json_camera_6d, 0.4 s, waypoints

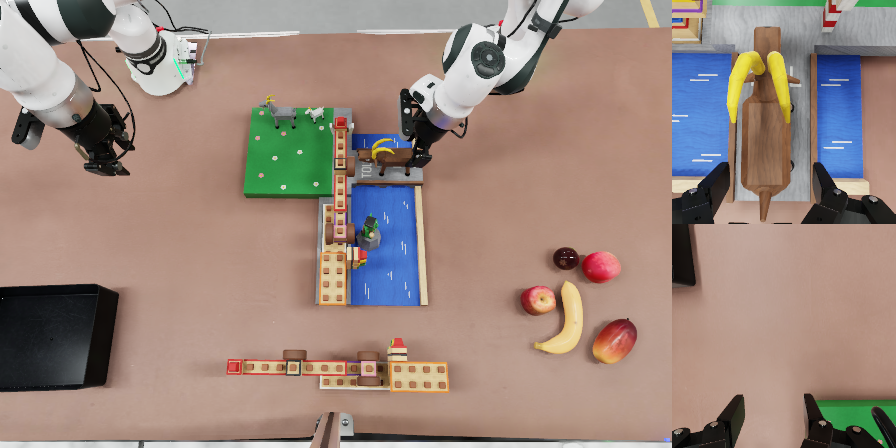R -427 -130 811, 2 33 94, 1 -94 33, 53. L 192 -188 1054, -24 31 92, 1 -95 33, 72. Camera 1047, -2 -33 -94
{"right": {"position": [-0.427, -0.130, 0.811], "rotation": [-1.000, -0.005, 0.024, 0.013, -0.943, 0.332], "gripper": 0.053}, "left": {"position": [0.192, -0.188, 1.054], "rotation": [-0.972, -0.085, -0.221, 0.009, -0.946, 0.325], "gripper": 0.072}}

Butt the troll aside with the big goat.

{"right": {"position": [-0.427, -0.130, 0.811], "rotation": [-1.000, -0.006, 0.023, 0.013, -0.943, 0.332], "gripper": 0.053}, "left": {"position": [0.187, -0.184, 1.057], "rotation": [-0.970, -0.091, -0.223, 0.011, -0.941, 0.338], "gripper": 0.072}}
